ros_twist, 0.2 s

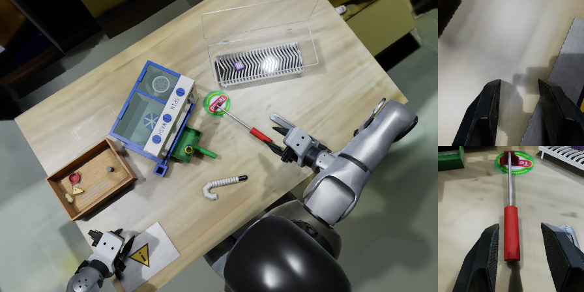R 146 -215 52, 89 7 -45, 8 -100 1, 35. L 265 213 11, 14 -61 -78, -98 -20 -2, 31. Camera 149 -13 835, 10 -12 -99, -76 -65 0

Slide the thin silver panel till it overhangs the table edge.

right_twist: {linear: {x: 0.007, y: 0.000, z: -0.003}, angular: {x: 0.01, y: 0.00, z: 0.00}}
right_gripper: {position: 0.036}
left_twist: {linear: {x: -0.048, y: 0.012, z: 0.000}, angular: {x: 0.00, y: 0.00, z: 0.00}}
left_gripper: {position: 0.032}
